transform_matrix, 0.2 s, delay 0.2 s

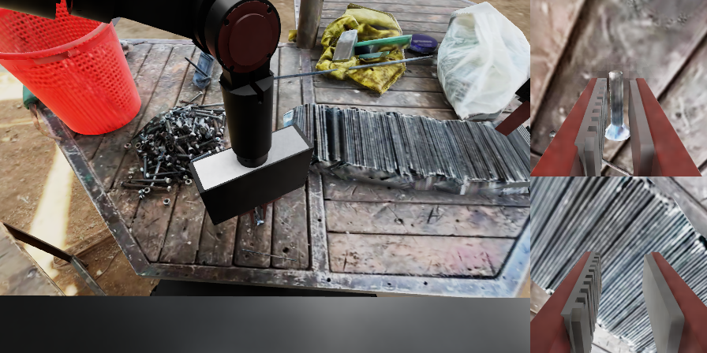R 393 -382 140, 1 1 -100, -57 82 0, 20. L 288 12 32, 0 -1 -100, 45 -89 1, 10. Base. Head 0 57. Camera 109 0 417, 55 0 -84, 0 -100 1
right matrix: -0.824 -0.567 0.007 0.393 -0.567 0.824 0.006 -0.382 -0.009 0.001 -1.000 0.140; gripper: 0.020
left matrix: 0.894 0.448 0.004 0.288 0.448 -0.894 -0.006 0.012 0.001 0.007 -1.000 0.032; gripper: 0.010
base: 0.000 0.000 0.000
head: 0.000 1.001

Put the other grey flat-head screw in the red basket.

right matrix: -0.823 -0.568 0.007 0.393 -0.568 0.823 0.006 -0.382 -0.009 0.001 -1.000 0.140; gripper: 0.018
left matrix: 0.580 0.805 0.126 0.416 0.814 -0.580 -0.039 0.067 0.042 0.125 -0.991 0.116; gripper: 0.000
head: 0.000 0.999
